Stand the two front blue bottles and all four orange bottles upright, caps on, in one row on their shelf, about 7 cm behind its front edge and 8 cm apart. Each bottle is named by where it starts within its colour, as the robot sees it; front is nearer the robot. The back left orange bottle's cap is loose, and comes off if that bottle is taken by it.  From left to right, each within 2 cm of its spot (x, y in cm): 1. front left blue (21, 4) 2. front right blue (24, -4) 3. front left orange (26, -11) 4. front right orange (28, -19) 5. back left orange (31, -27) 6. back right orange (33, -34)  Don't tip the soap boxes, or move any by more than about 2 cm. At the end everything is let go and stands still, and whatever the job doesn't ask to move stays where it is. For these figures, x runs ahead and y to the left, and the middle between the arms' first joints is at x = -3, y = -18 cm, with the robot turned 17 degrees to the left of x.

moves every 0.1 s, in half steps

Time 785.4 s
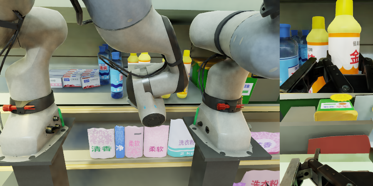C523 R619492428498586551400501495088e563495307 L504552452491479597600499509046e466473325

L556518560504506502490
L549520551504506502490
L545520547504506502490
L540518539504506500490
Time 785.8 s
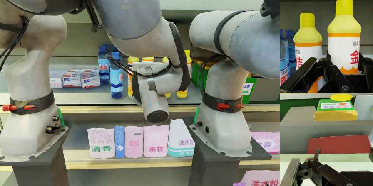C523 R619492428498586551400501495088e563495307 L508553458492478597600500508046e471477326

L536520534502506500490
L534522532502506500490
L532524532502506498490
L530522526502506498490
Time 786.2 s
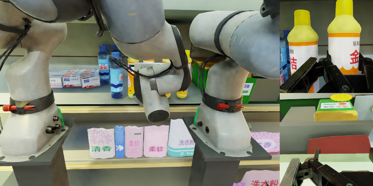C523 R619492428498586551400501495088e563495307 L509554461492478597600501508046e472479327

L529526522502506498490
L527532518502506498490
L525534516502506498490
L523532513502506498490
